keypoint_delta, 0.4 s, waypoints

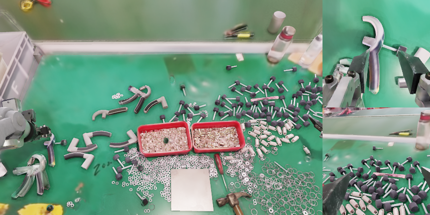R 544 686 422, -35 28 90, 93 0 36, 88. L -436 802 393, -11 93 36, 96 0 30, 37. Camera 904, 0 84 55, 100 0 0

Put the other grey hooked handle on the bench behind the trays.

L491501491495500499504501500
